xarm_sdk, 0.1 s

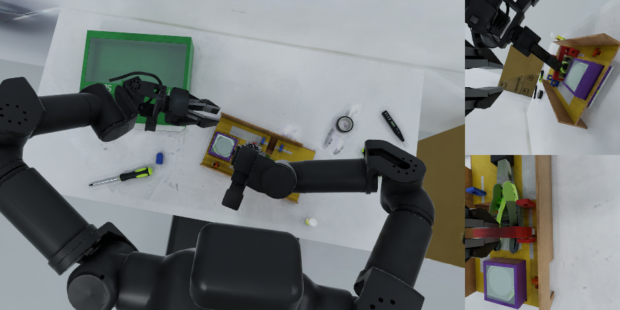R 310 9 77, 26 -5 -96, 20 98 1, 14. L 379 123 203, 1 -94 -33, 94 12 -31, 28. Camera 153 29 1191, 13 3 -99, 17 -98 0
right.set_servo_cartesian([310.2, 8.8, 77.1, 179.5, 15.4, 168.2])
right.set_gripper_position(112)
left.set_servo_cartesian([378.8, 123.1, 202.7, -136.6, 63.2, 137.3])
left.set_gripper_position(225)

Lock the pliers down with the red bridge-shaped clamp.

right.set_servo_cartesian([307.8, 9.4, 74.8, 179.8, 18.7, 168.2])
right.set_gripper_position(0)
left.set_servo_cartesian([378.7, 123.1, 202.7, -136.5, 63.1, 137.3])
left.set_gripper_position(228)
